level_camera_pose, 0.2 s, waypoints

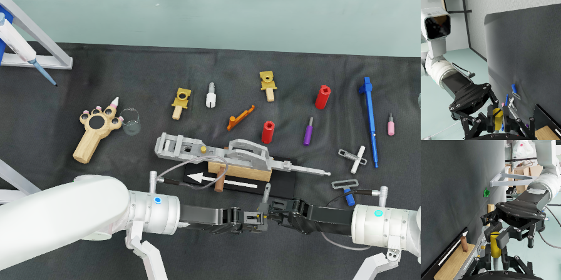R 91 791 267, -90 36 25, -34 -93 10, 15. L 72 792 247, 92 38 1, -38 92 9, 14. Camera 955, 0 89 45, 100 0 0
R523698317410536525466407510015 L518698312592538501462592509014

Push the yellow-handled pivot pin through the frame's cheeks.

R523698317410536525466407510000 L518698312592538501462592509002
